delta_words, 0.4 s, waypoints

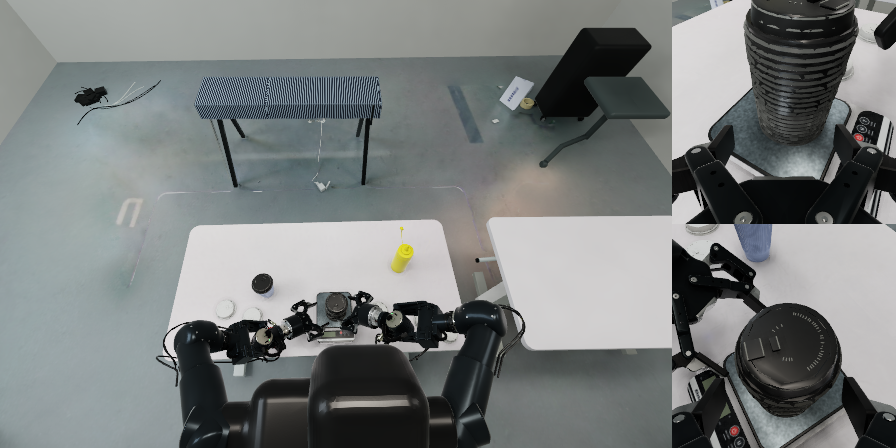R 36 1105 275, -62 70 35, 48 -1 88, 87. L -43 1171 272, 74 50 46, 53 -1 -85, 87. Camera 1252, 1 87 49, 100 -1 0

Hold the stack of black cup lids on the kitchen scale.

R right 4 down 65 away 3 tipaway 6 cw 1 tipleft 12 open 1 L left 129 up 66 away 55 tipnear 8 ccw 5 tipleft 11 open 1
